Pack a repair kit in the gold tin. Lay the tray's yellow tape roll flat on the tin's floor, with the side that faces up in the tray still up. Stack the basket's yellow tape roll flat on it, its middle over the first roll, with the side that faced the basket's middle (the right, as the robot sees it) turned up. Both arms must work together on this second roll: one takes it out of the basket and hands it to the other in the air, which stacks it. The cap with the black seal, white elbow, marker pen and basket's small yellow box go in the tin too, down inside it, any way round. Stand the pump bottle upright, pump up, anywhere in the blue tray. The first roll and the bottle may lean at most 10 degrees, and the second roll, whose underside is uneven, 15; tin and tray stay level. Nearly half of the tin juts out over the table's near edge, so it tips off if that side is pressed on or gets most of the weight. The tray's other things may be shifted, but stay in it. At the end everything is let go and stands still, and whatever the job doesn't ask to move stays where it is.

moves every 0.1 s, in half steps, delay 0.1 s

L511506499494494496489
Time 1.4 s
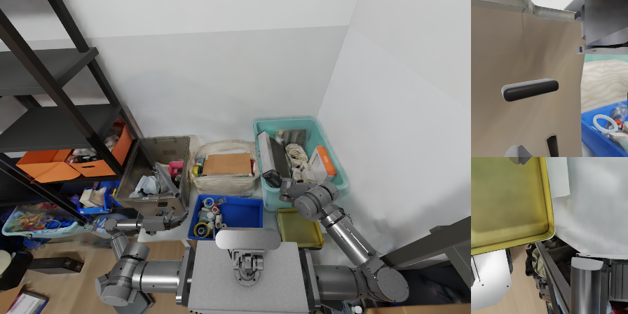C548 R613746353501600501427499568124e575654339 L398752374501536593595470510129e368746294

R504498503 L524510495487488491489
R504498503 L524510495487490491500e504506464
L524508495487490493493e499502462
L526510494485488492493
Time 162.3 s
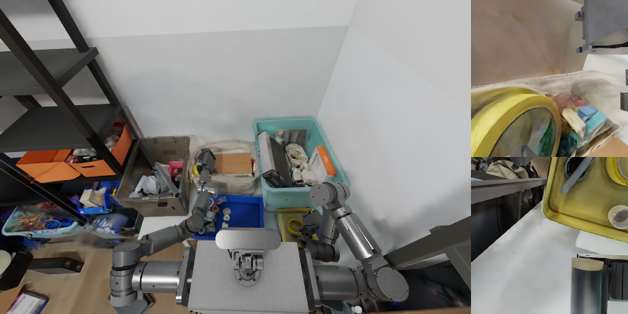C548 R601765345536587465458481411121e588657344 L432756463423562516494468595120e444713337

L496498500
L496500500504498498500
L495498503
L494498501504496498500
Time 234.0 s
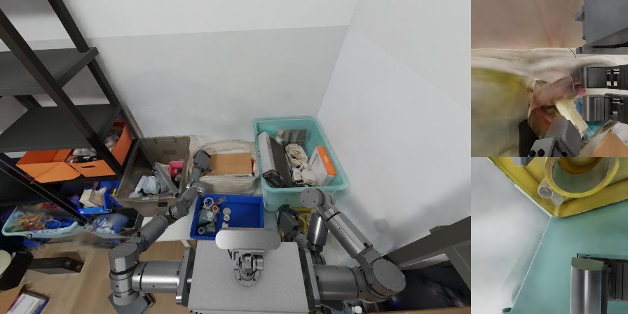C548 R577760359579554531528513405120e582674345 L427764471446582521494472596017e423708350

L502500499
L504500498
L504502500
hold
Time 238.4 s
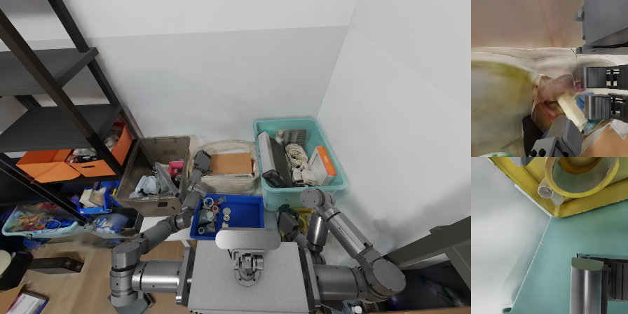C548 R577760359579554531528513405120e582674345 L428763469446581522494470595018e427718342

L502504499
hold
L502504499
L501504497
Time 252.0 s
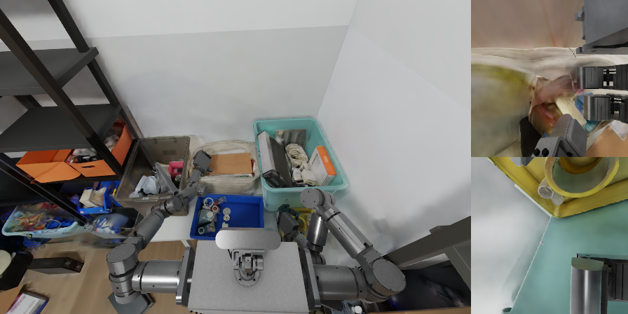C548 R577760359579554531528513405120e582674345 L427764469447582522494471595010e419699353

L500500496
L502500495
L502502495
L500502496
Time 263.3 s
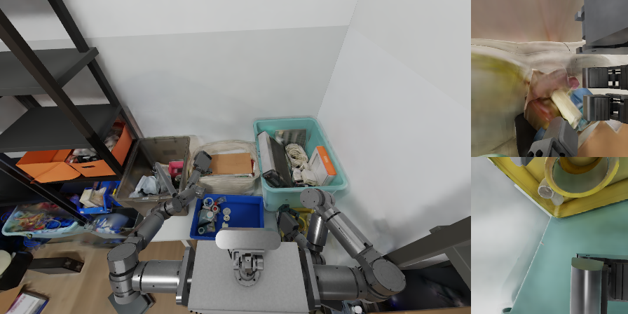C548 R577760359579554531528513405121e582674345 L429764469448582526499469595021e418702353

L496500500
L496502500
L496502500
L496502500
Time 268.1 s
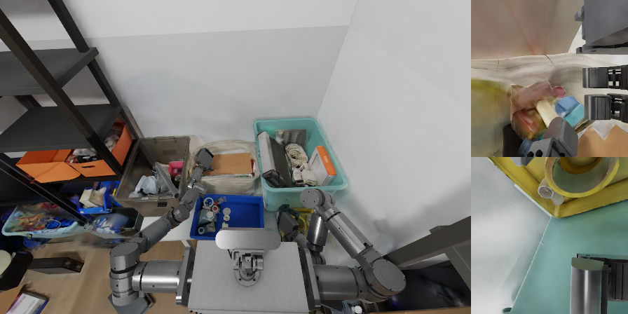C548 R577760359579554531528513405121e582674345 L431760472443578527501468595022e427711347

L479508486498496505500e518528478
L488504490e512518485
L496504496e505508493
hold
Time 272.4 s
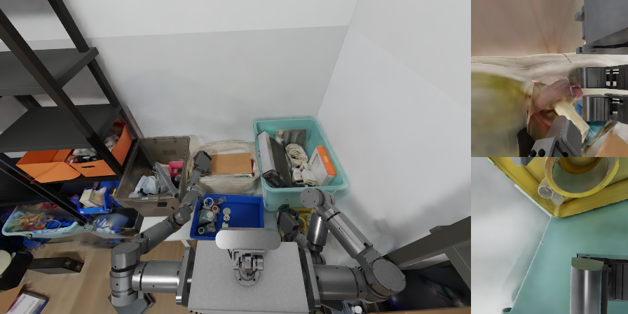C548 R577760359579554531528513405121e582674345 L426764470439575527502467595016e427715345

hold
hold
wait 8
L501500502
L502500504
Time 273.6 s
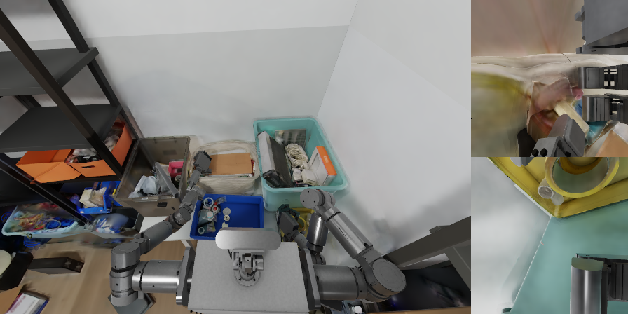C548 R577760359579554531528513405121e582674345 L426764470439575527502467595012e427714345

L504500503
L504500500
L504500500
hold
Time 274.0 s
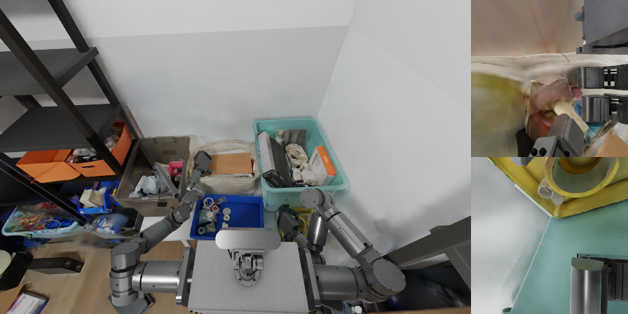C548 R577760359579554531528513405121e582674345 L426764471439574527502468595012e426713346

hold
hold
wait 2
L502500499
L505498497
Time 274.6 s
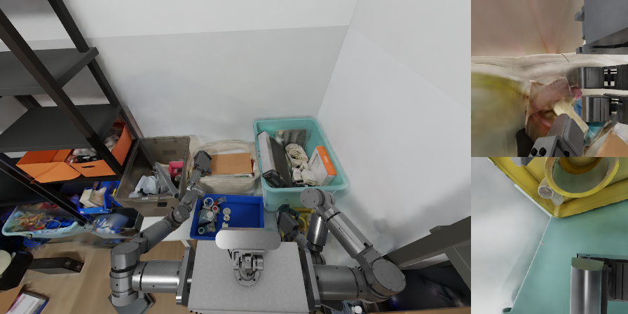C548 R577760359579554531528513405121e582674345 L426764471439575526501468595012e426713346

L504498498
L504500498
L504500498
hold
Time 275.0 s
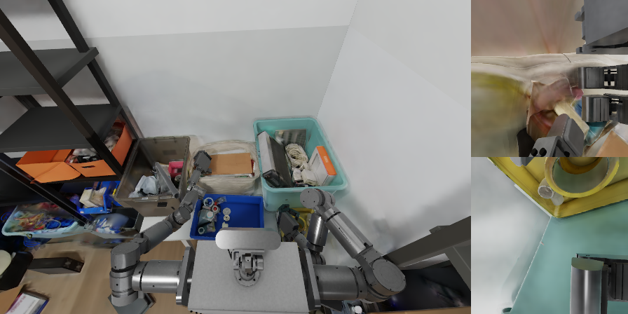C548 R577760359579554531528513405121e582674345 L426764470439575526501468595012e427714346

L504500500
L506500499
L504498498
L504500498
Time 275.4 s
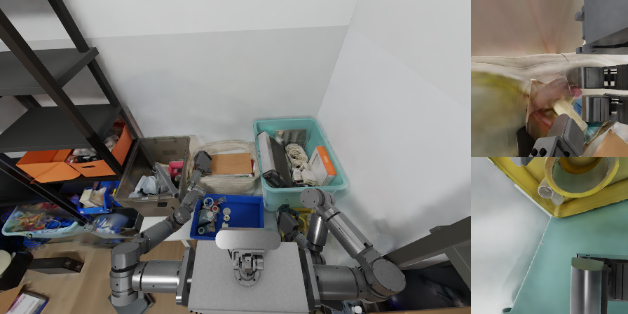C548 R577760359579554531528513405121e582674345 L427764470439574526501468595012e427714345

L506500499
L504500500
hold
hold
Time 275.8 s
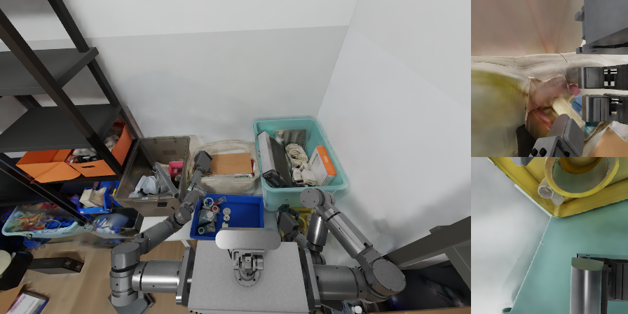C548 R577760359579554531528513405121e582674345 L428764470438574526501468595012e428714345

hold
hold
L502498499500500500511
L502498499500500500511
L497500499500502500506
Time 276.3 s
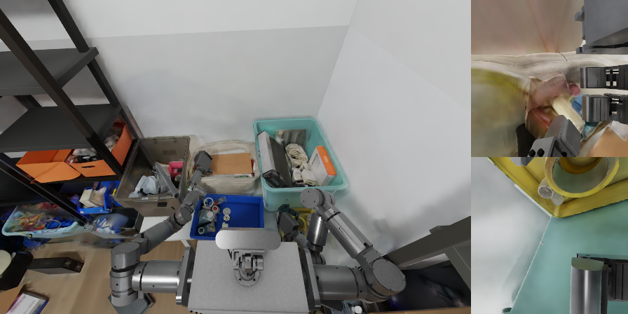C548 R577760359579554531528513405121e582674345 L428764470439575526501468595018e428714345

L494500501
L494498501
L496498500
L494498501
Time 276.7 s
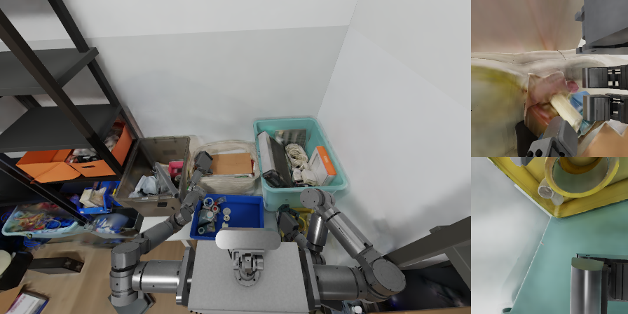C548 R577760359579554531528513405121e582674345 L429764470440576527502468595021e428715344

L494500501
L494498501
L494498501501500502500
L494500501
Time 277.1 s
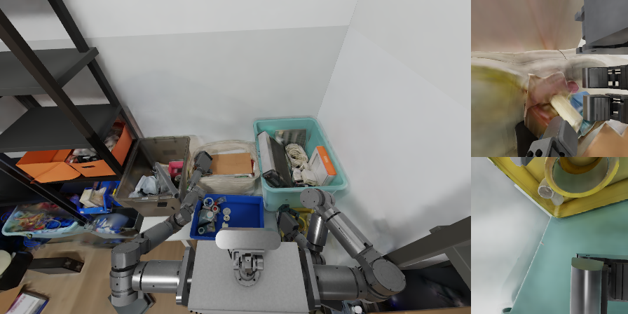C548 R577760359579554531528513405121e582674345 L428764470441576527503468595021e428715344

L494500501
L494500501
L491500500501500502500
L492500502
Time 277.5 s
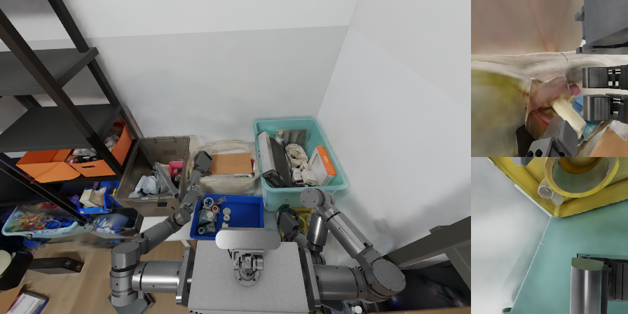C548 R577760359579554531528513405121e582674345 L427764470440575527503468595021e427715345

L496500502
hold
L497500499500500500493
L497500499500500500493
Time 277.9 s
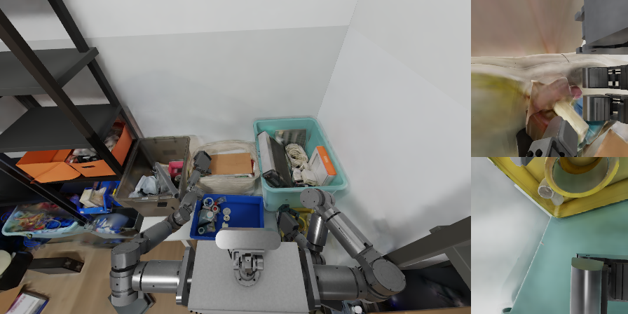C548 R577760359579554531528513405121e582674345 L426764470439574528503467594020e426715345

hold
hold
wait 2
L500500500500500500495
L500500500500500500495
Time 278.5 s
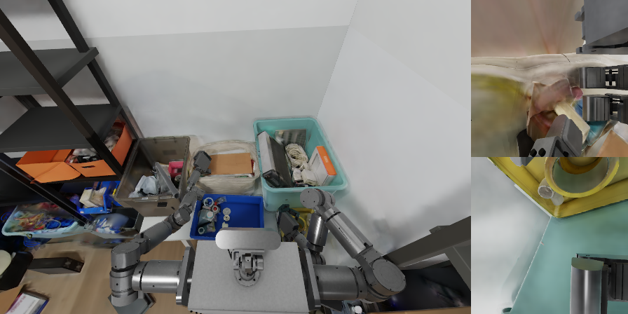C548 R577760359579554531528513405121e582674345 L426764470439574528503467594015e426715345

hold
hold
hold
hold
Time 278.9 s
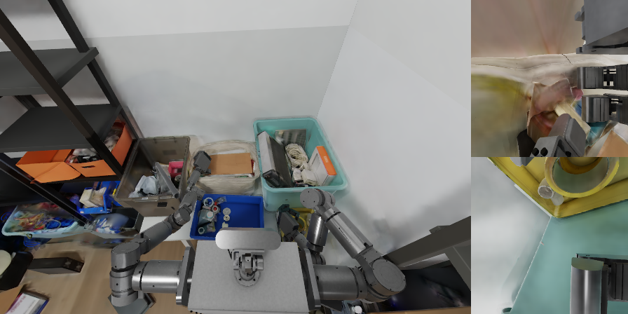C548 R577760359579554531528513405121e582674345 L426764470439574528503467594010e426715345

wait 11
L502500499
L504498500
L504498500
L506498499
L504498500
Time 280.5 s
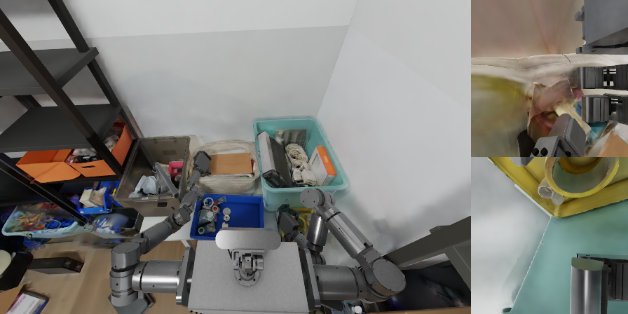C548 R577760359579554531528513405121e582674345 L426764470439574528503467594010e427715345

L504498500
L504498500
L506498499
L506496499
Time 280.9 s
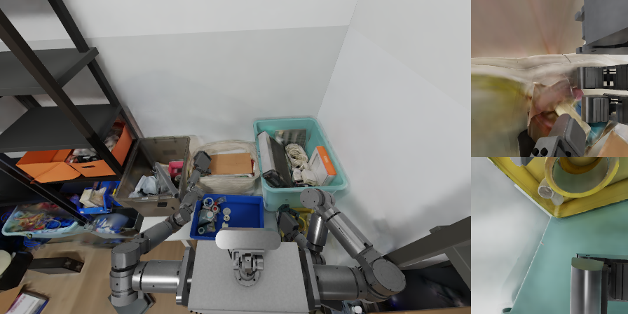C548 R577760359579554531528513405121e582674345 L426764470439574527503467594009e427715345

L506496499
L504498500
L504500500
L504498500
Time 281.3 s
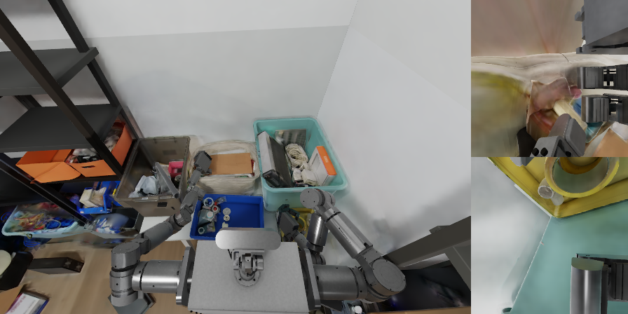C548 R577760359579554531528513405121e582674345 L427764470439574527503468595009e428716344

L504498500
hold
hold
hold
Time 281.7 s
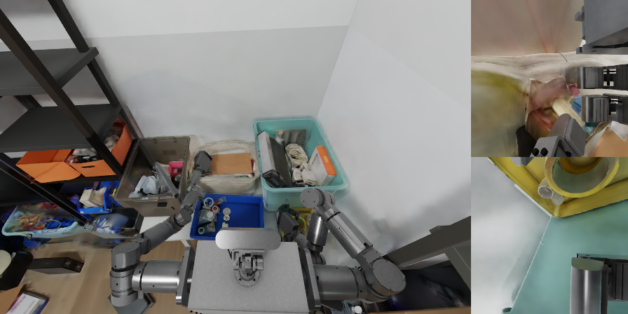C548 R577760359579554531528513405121e582674345 L428764470439574527503468595009e428715344

hold
L500500500500500500514
L499500498500500500514
L497500499502500499507
L496502500
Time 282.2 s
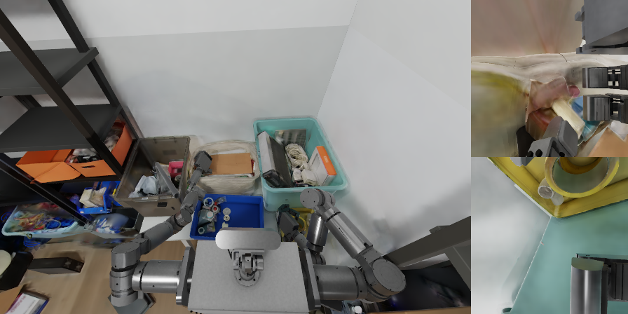C548 R577760359579554531528513405121e582674345 L428763470439574528503467594021e428716344

L496502500
L496502500
hold
L496500500
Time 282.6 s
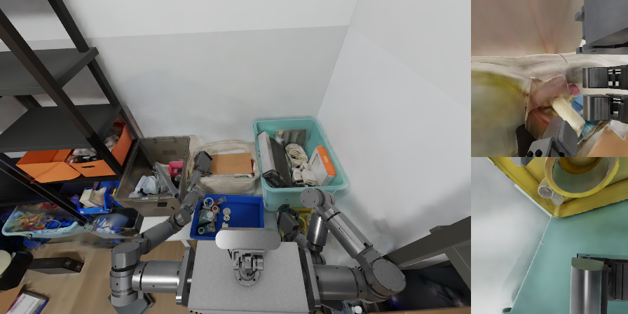C548 R577760359579554531528513405121e582674345 L428764470440575528503467594022e428716344

L496500500
L496502500501500502500
L494500501
L496500500
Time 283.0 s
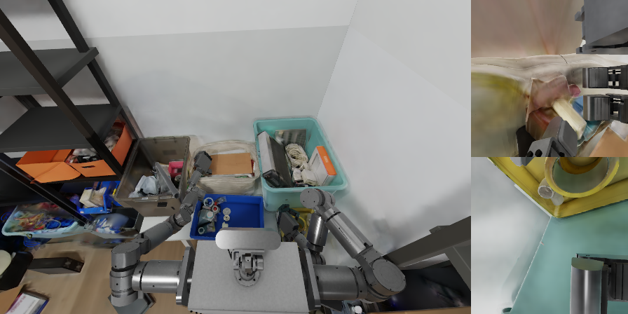C548 R577760359579554531528513405121e582674345 L427764470439574529503466594022e427716344

L496502500
L496502502
L496502502502500499500
L496502500
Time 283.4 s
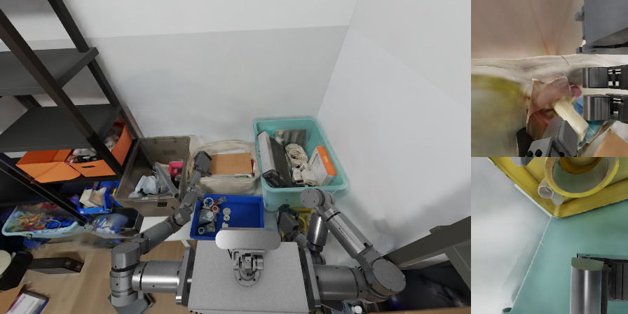C548 R577760359579554531528513405121e582674345 L427764470439574529503466594021e427715345

L497502499500498500483
L498500501500498500483
L498500501500500500505
L500500500500500500506
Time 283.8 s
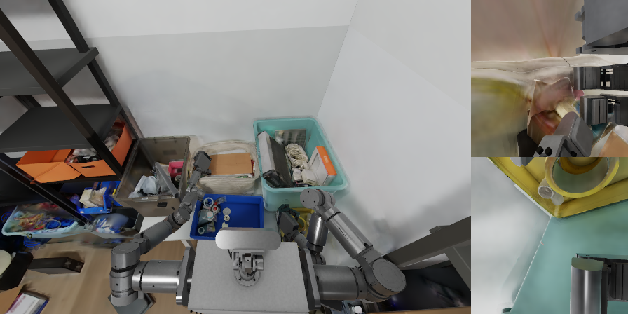C548 R577760359579554531528513405121e582674345 L426764470438573529503465594000e426715345

hold
hold
hold
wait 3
L500498500500500500511
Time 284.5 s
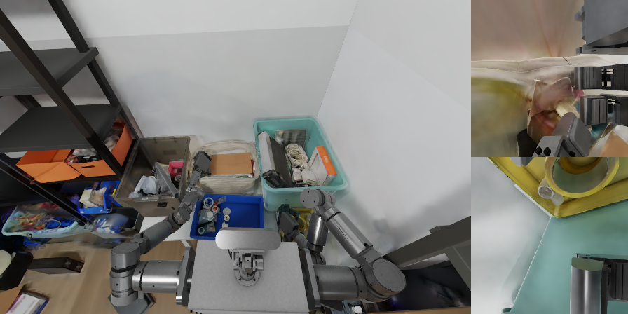C548 R577760359579554531528513405121e582674345 L426764470439574529503465594002e426715345

L499494498500500500511
L499496498500502500518
L500498500500502500514
L500502500500502500506
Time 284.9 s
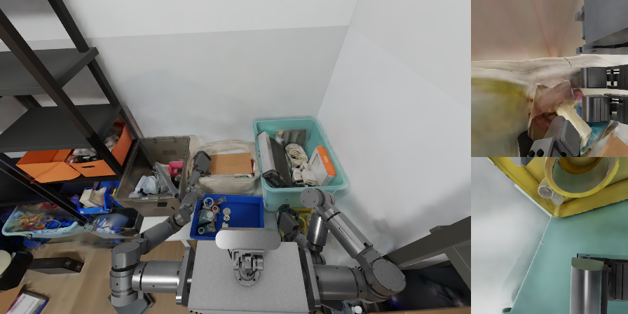C548 R577760359579554531528513405121e582674345 L426763470439574529503465594020e427716344

L498504501
hold
L501502502
L500504500
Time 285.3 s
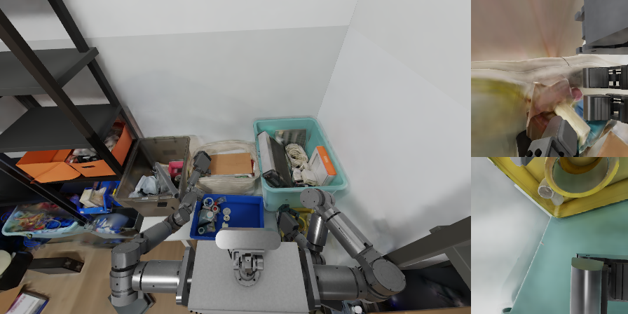C548 R577760359579554531528513405121e582674345 L426764470439573530504465594022e426716345

L502502499499500498496
L504500500
L504502500
hold
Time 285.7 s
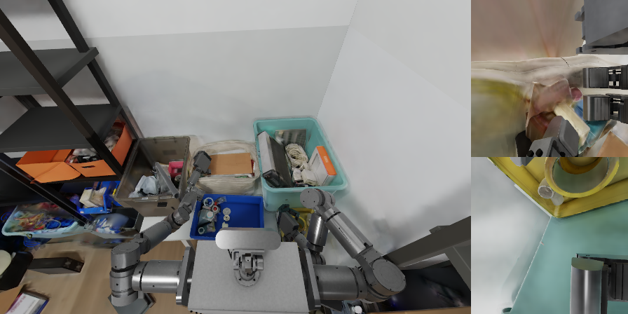C548 R577760359579554531528513405121e582674345 L426764470439573530504465594021e425715345

hold
hold
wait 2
L500502500500498500493
L500500500500498500493
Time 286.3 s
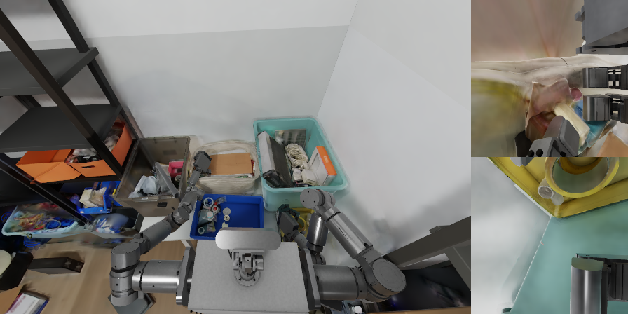C548 R577760359579554531528513405121e582674345 L426764471439573530504465594016e425714346

hold
hold
hold
hold
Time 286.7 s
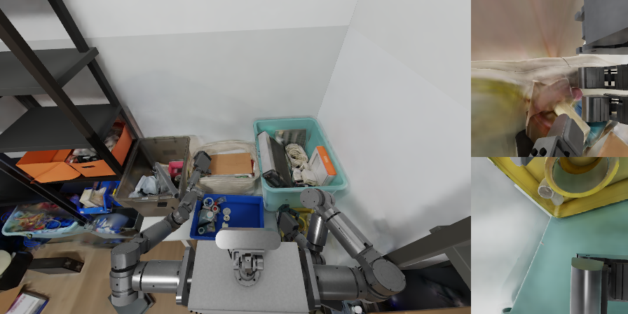C548 R577760359579554531528513405121e582674345 L426764470439574529503465594012e425714346

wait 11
L500500500500500500512
L500500500500500500512
L500500500500502500506
hold
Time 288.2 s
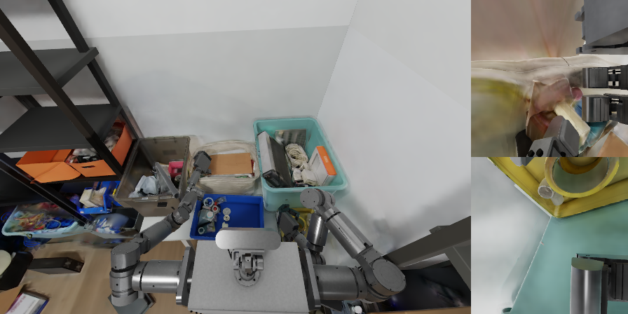C548 R577760359579554531528513405121e582674345 L426764470439574529503465594020e426714346

hold
hold
hold
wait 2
L500500500500500500486
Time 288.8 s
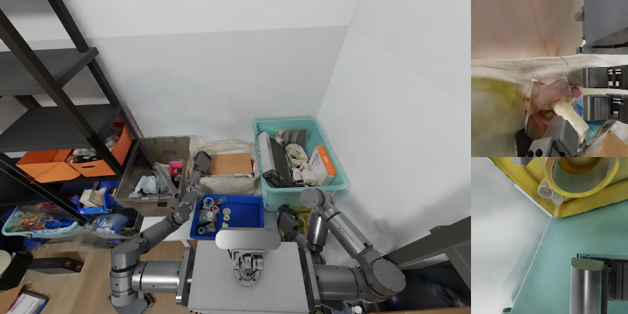C548 R577760359579554531528513405121e582674345 L426764470439574530504465594021e425714346

L503500501500500500486
hold
hold
hold
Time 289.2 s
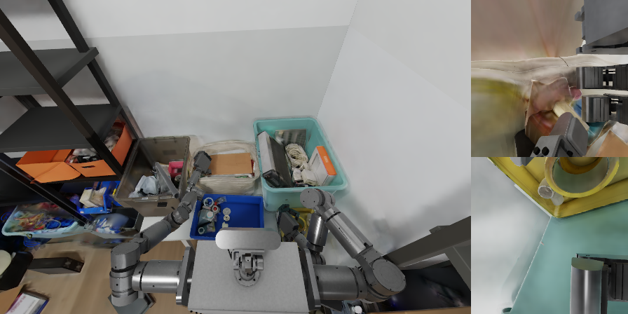C548 R577760359579554531528513405121e582674345 L426764471439573530504465594007e425714346

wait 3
L502500499
L502498499
L502498499
L504498498
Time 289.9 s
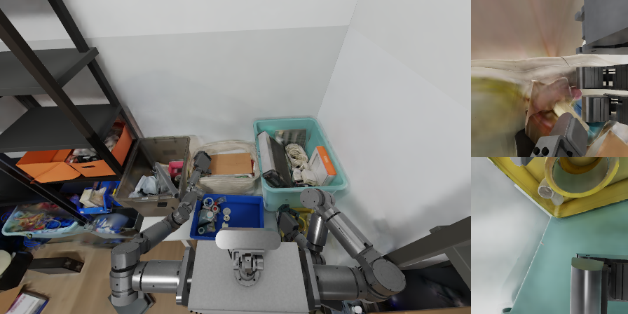C548 R577760359579554531528513405121e582674345 L426764470439574530503465594007e426714346

hold
hold
hold
hold
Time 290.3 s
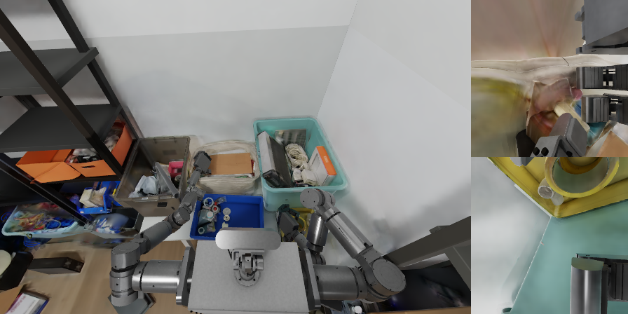C548 R577760359579554531528513405121e582674345 L426764470439574529503465594008e426715345

L503498501
L504498503
L505498502
L504498500
hold
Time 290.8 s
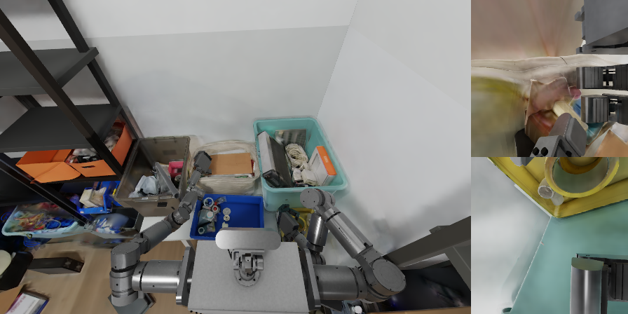C548 R577760359579554531528513405121e582674345 L427764470439574529503466594008e426714346

hold
hold
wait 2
L500498500500500500516
L499498498500500500516
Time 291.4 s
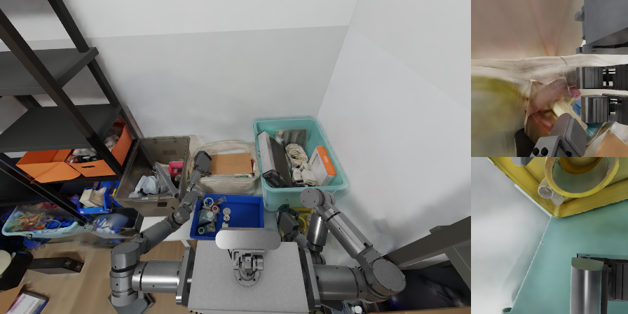C548 R577760359579554531528513405121e582674345 L427764470439574529503465594008e426714346

L497498499500498500508
L494500501
L494500501497500499500
L495500498
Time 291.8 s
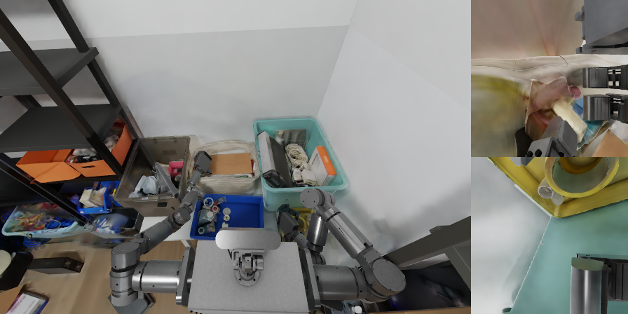C548 R577760359579554531528513405121e582674345 L427764470439574528503466594022e427715345

L495500498
L496502500
L494500501
L494500501
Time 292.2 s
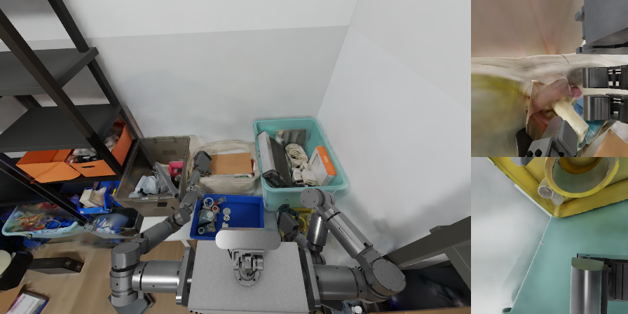C548 R577760359579554531528513405121e582674345 L427764470439574528503467594022e427715345

hold
L498502501
hold
L500500500499498498487
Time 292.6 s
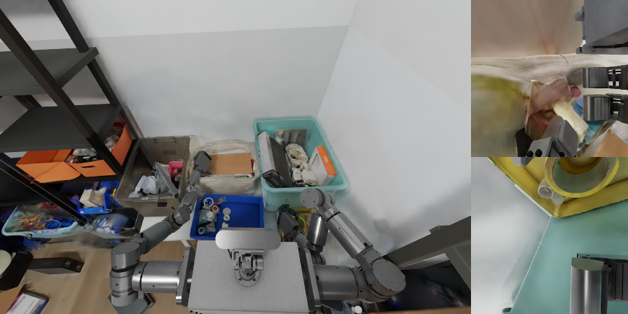C548 R577760359579554531528513405121e582674345 L427764470440574529504466594021e426715345

L504502498499498498487
L504502498
L502500499
L502500499
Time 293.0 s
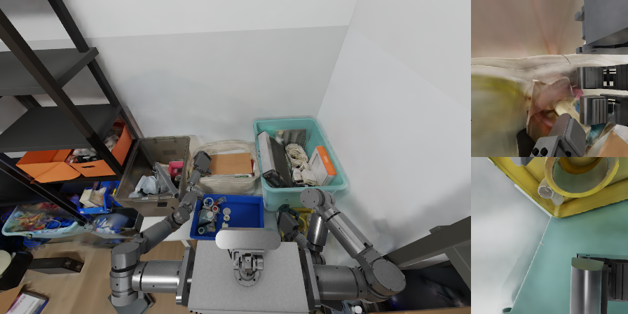C548 R577760359579554531528513405121e582674345 L426764470439574528502467594007e426714346

L502500499
hold
hold
hold
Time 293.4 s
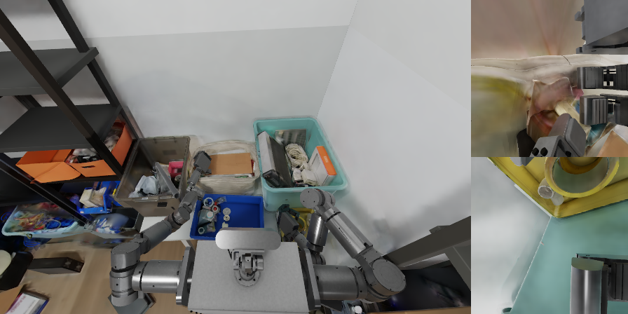C548 R577760359579554531528513405121e582674345 L426764470439574528502466594007e426714346

hold
hold
hold
L500496500500500500509
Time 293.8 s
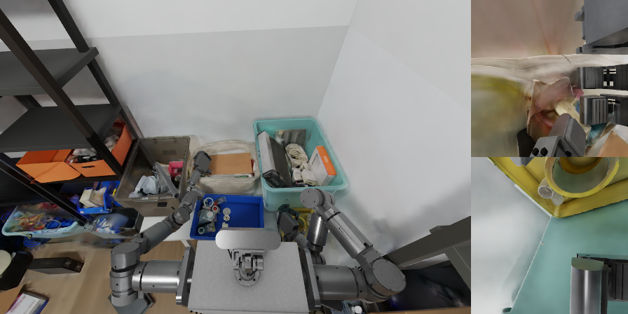C548 R577760359579554531528513405121e582674345 L426764470439574528502467594007e426714345

L500492500500500500509
L498494501499500503512
L498498501499500503509
L499502503500500500505
